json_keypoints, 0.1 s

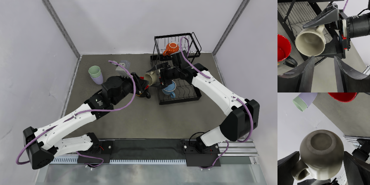R 319 -23 251, 33 69 -65, -73 -25 -63, 73. L 263 17 307, 76 -63 -17, -47 -71 53, 32. Camera -111 21 859, 49 3 -87, 0 -100 -3
{"right": {"points": [280.4, -105.7, 328.9, 353.4, -11.7, 280.0, 285.5, -35.2, 221.4]}, "left": {"points": [172.0, 92.5, 327.9, 250.8, -1.5, 321.4, 275.3, 35.6, 293.5]}}

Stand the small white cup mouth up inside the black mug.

{"right": {"points": [278.6, -100.9, 332.9, 342.4, -9.6, 274.9, 285.6, -27.8, 231.0]}, "left": {"points": [172.0, 92.5, 327.9, 250.8, -1.6, 321.5, 275.4, 35.8, 293.4]}}
